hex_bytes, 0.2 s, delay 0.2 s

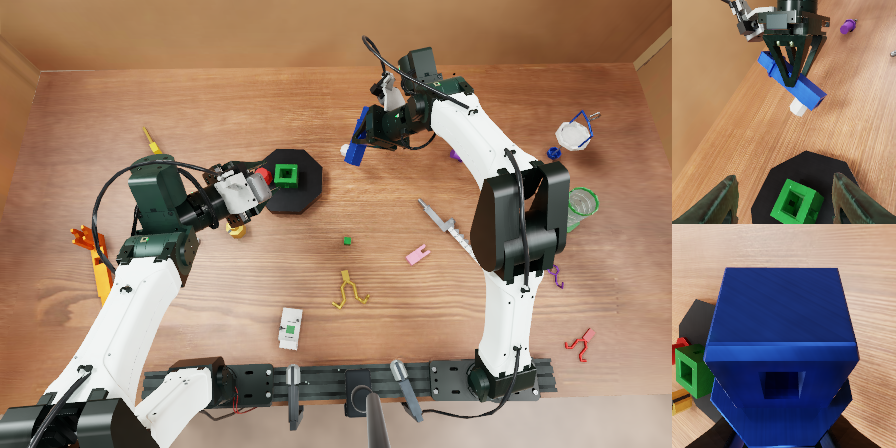R 51 688 423, -63 77 14, 78 62 11, 26. L -125 581 282, 70 37 61, 44 45 -78, 47. Camera 785, -1 95 32, 100 1 0

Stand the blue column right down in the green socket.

67E7A78278AD65AB14DA87C281681F7D98097BB7F9
